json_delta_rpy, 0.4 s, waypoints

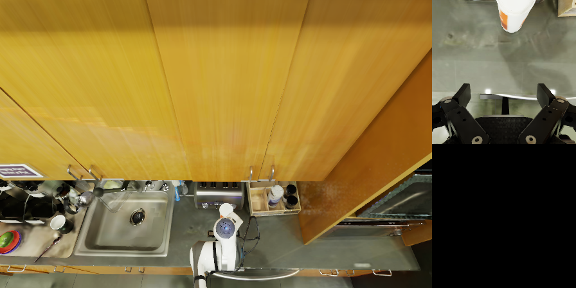R 416 -2 399, 17 2 -99, -1 -100 -2, 87. Camera 148 3 1553, 58 2 -82, -2 -100 -3

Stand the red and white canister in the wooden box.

{"arm": {"position": {"x": 98.0, "y": -20.5, "z": -73.3}, "rotation": {"roll": -1.4, "pitch": -15.5, "yaw": -1.8}}}
